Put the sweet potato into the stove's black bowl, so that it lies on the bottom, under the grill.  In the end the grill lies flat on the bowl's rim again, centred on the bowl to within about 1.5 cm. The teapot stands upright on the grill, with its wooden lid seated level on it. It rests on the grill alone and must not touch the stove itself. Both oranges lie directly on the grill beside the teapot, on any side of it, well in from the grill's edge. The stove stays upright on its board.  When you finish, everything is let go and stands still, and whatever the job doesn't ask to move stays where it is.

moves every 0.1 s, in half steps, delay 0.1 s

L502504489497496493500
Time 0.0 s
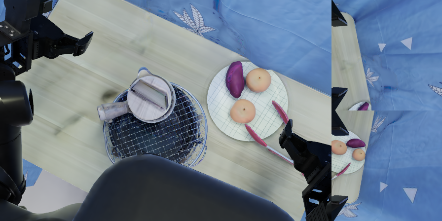C580 R580665272520561577597502474108e550654159 L454661330551557564578502437107e421657219

L501506476495492487500
L504510455491486476500
L505514442490482468500e493472415
L498524423484476459494
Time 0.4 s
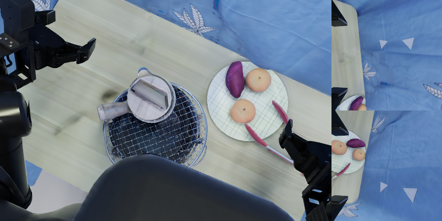C580 R580665272520561577597502474108e550654159 L457662324555552565580488442107e424655212

L493530404480470454494e411390348
L493536383474464444484e408348330
L491546366468458435488e419318332
L490556358464458435481e446316360
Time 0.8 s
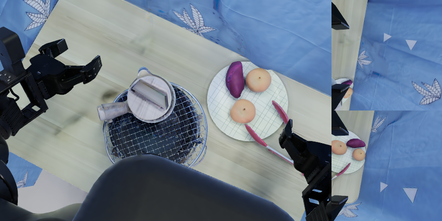C580 R580665272520561577597502474108e550654159 L460663310560539570580460455096e414640190

L497560360464464441487e472340401
L509554374468470446480
L518538392475474446487
L518534403475474447483e498438477
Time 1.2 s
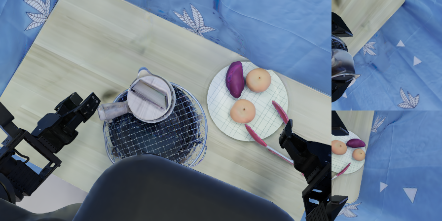C580 R580665272520561577597502474108e550654159 L460671286556528578561422484075e409612171

L518532407479474450489e497452486
L518528420481480458493
L515526434482482466500
L507514457489486476500
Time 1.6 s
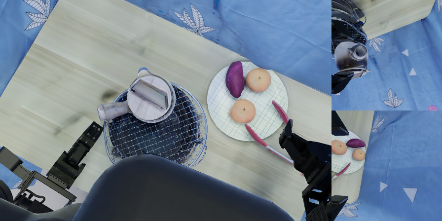C580 R580665272520561577597502474108e550654159 L463676269549520585530405505061e409604167

L507512467493490481500e476496509
L502506484496496491500e473500513
L507504491
hold
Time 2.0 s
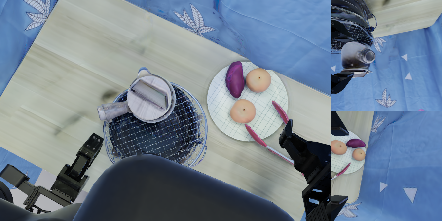C580 R580665272520561577597502474108e550654159 L464677265548519586522403510061e408603168

hold
hold
L508504516503494501500
L515508533503490501500
L526514556503488501500e509566518
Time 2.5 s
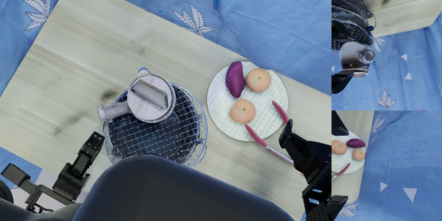C580 R580665272520561577597502474108e550654159 L465678267546519587522403509061e409605168

L532516571504488500500e503582531
L539510568504496499500
L534508560
L522506545
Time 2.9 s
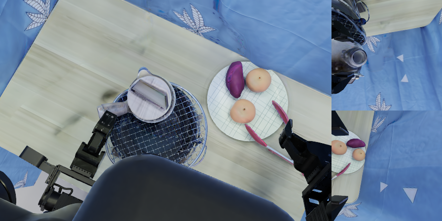C580 R580665272520561577597502474108e550654159 L471681281540518590522403510061e410619173

L515506537e475544542
L510508526e464536544
L516504519
L510504509499500498460
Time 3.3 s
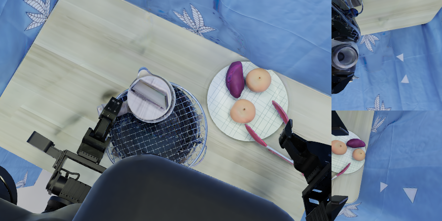C580 R580665272520561577597502474108e550654159 L473682286540518590522403509061e408625179

L503502503500500500460e492508512
L502504499500500500461e490504508
L502502499500500500479
L500502500500500500480
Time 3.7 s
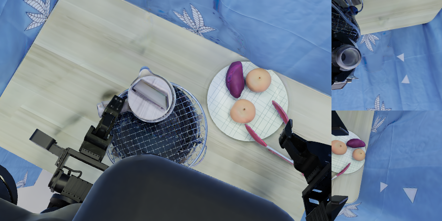C580 R580665272520561577597502474108e550654159 L474682287540517590522403509032e407627181

L500502500500500500480
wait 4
L500488500
L500476500
L491460505500496500490e467490515
L486448514502494499490e461492522
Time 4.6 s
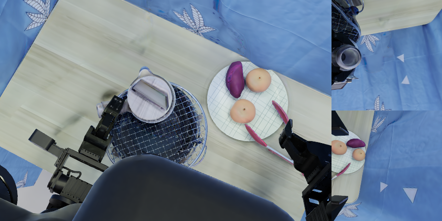C580 R580665272520561577597502474108e550654159 L473680287539520590523403511032e406626181

L466454535501482497490
L442464550499472498490
L419482562499462498490e513524510
L410494567499456498490e517540521
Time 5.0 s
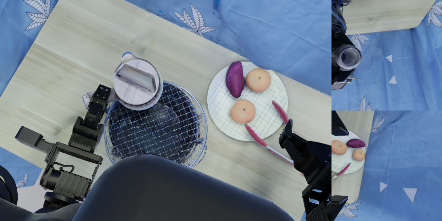C580 R580665272520561577597502474108e550654159 L464676293525522594521404517032e404627182

L416526561500462500490
L419552555502466499490
L416578550500474500490
L422590548500482500490e491544559
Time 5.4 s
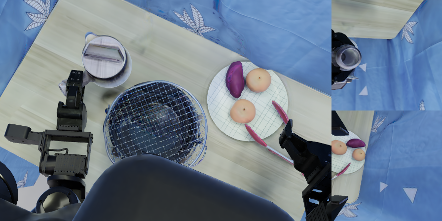C580 R580665272520561577597502474108e550654159 L446686304500525597514404525032e408635187

L431598542501490502490e481542567
L441598542503494503490
L457590532
L465580526
